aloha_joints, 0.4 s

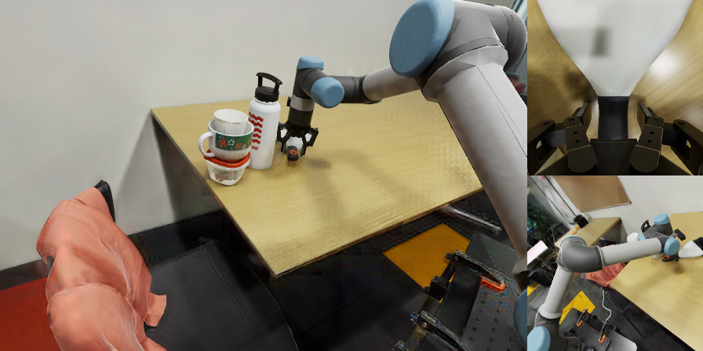R joints -212 -29 60 -120 -90 21, 754 -319 22, 0 0 -100, -81 -59 0, 53. Camera 254 526 530, 49 -68 -54, -75 -64 13
[-3.707, -0.513, 1.045, -2.098, -1.570, 0.375, 0.62]

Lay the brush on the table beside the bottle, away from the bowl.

[-3.709, -0.612, 1.056, -2.011, -1.570, 0.372, 0.62]
